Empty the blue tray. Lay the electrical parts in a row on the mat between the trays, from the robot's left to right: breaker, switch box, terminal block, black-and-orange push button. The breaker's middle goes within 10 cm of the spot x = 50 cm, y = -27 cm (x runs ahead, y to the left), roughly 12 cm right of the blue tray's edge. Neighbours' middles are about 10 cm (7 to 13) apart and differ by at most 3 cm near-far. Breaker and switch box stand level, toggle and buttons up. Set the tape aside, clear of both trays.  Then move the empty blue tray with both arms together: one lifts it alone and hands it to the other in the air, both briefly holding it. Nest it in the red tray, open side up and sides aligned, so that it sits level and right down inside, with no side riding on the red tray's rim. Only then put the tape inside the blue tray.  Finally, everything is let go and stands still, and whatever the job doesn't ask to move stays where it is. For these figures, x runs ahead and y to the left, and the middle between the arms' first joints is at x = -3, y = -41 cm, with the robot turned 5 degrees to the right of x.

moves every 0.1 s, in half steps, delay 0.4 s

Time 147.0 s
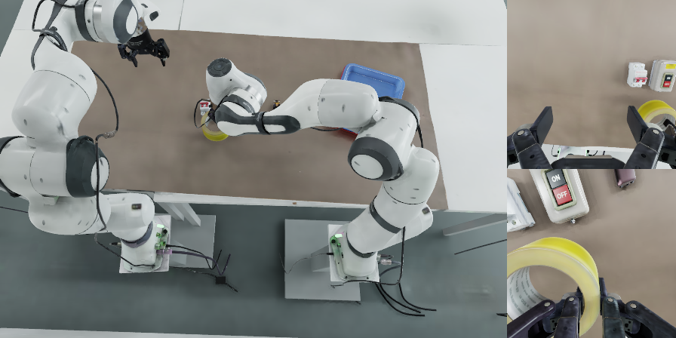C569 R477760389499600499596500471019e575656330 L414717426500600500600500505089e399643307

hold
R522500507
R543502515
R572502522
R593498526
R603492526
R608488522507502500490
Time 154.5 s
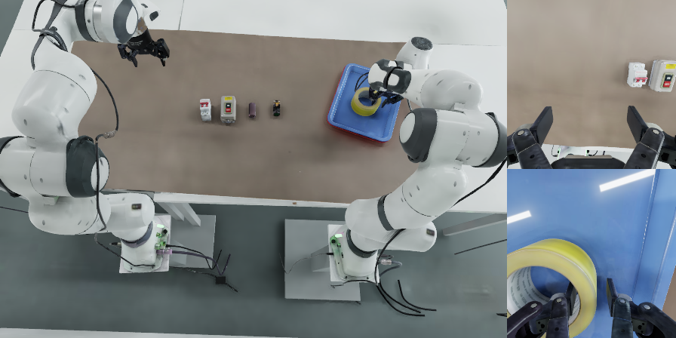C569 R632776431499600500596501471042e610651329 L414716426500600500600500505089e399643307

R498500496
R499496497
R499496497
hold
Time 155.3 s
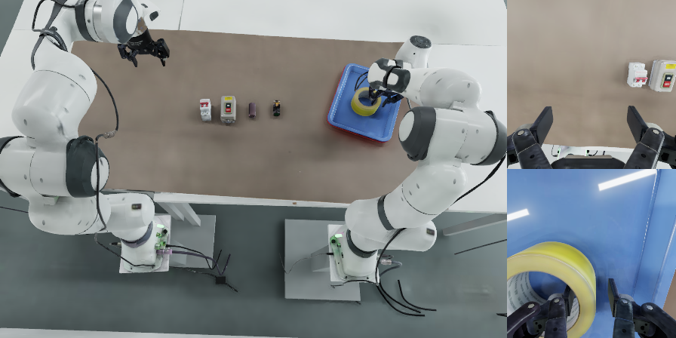C569 R632777431500600499596500471042e610651330 L414716426500600500600500505089e399643307

R499476497
R499454497
R499412497
R499378497
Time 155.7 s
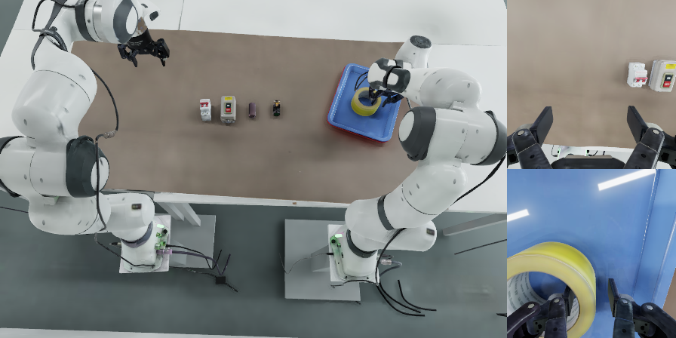C569 R632777431500600499596500471042e610651330 L414716426500600500600500505089e399643307

R489350498503500499540
R481338497504500501540
R457342500504500501540
R439350505503500502533
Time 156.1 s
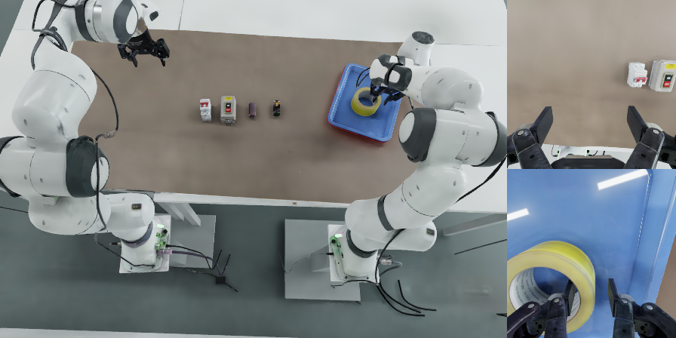C569 R632769432500600498596499471042e609650327 L414716426500600500600500505089e399643307

R421362510502500504521
R410372516501500503508
R408382518
R412390520
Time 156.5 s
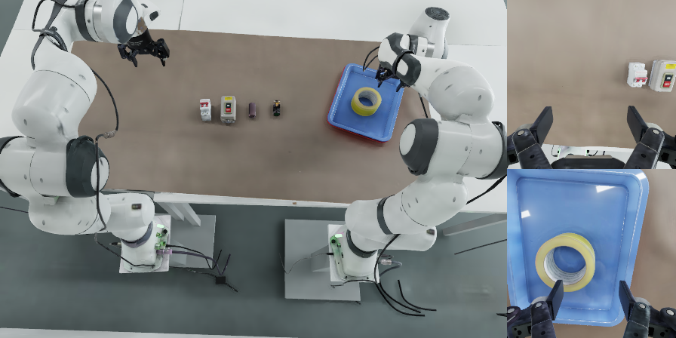C569 R629745432501600499596498471080e606646319 L414716426500600500600500505089e399643307

R428412517
R445432514
R466462508
R479484505
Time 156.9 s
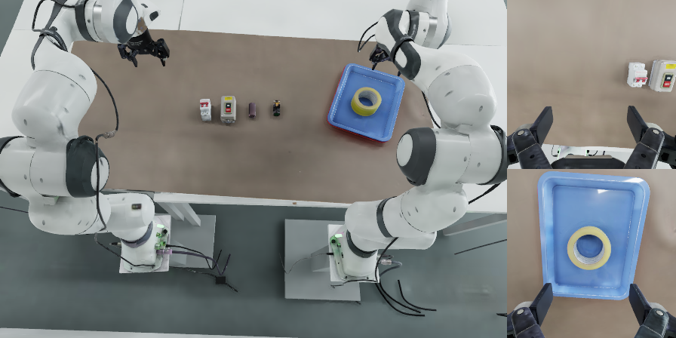C569 R617725434502600499595498470088e604645315 L414716426500600500600500505089e399643307

R488498504
R489502505
R489502505
R489502505
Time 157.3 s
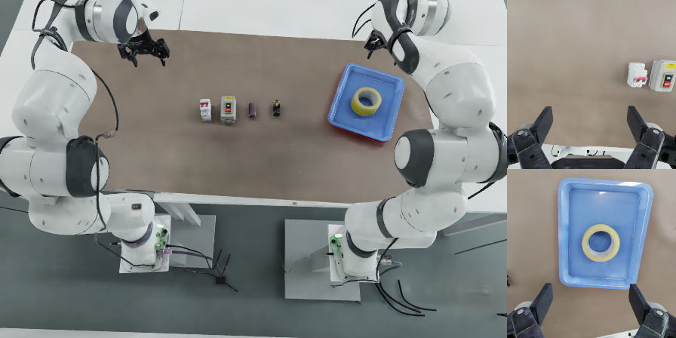C569 R611716435502600499595498470088e602645315 L414716426500600500600500505089e399643307

R489502505
R492502504
R495502504
hold
hold
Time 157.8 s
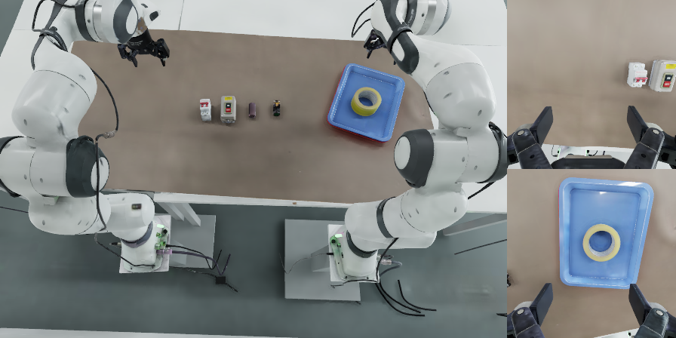C569 R610716435502600499595498470088e602645315 L414716426500600500600500505089e399643307

hold
hold
hold
hold
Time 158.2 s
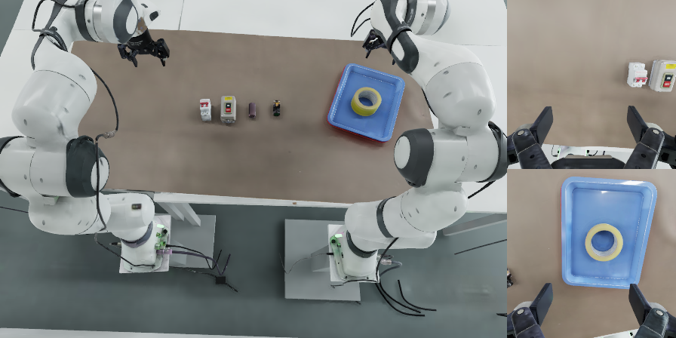C569 R610717435500600499595499470088e603645315 L414716426500600500600500505089e399643307

hold
hold
hold
hold
hold
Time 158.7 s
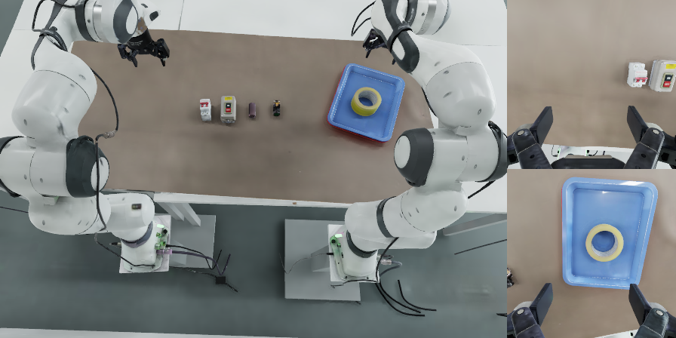C569 R610717436500600499596500470088e603645316 L414716426500600500600500505089e399643307

hold
hold
hold
hold
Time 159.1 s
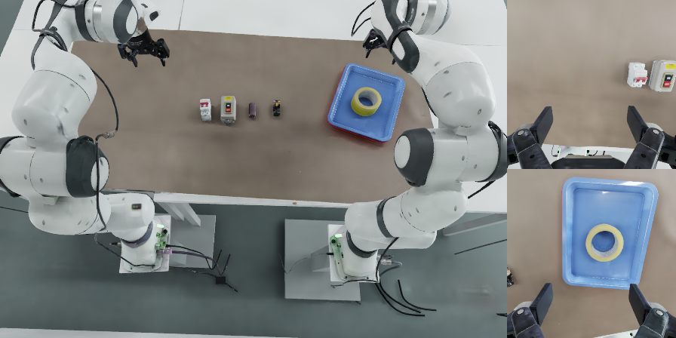C569 R610717436500600499596500471088e603645316 L414716426500600500600500505089e399643307

hold
hold
hold
hold
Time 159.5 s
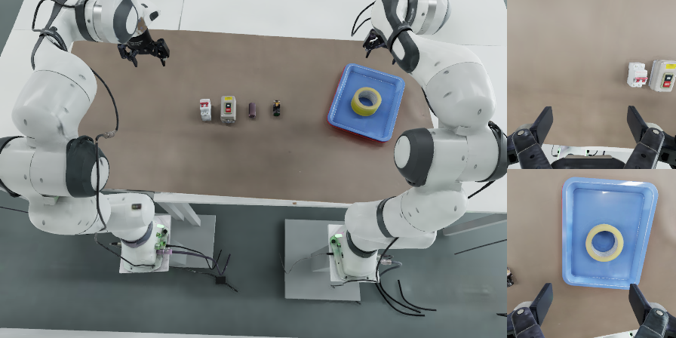C569 R610717436500600499596500471088e603645316 L414716426500600500600500505089e399643307

done
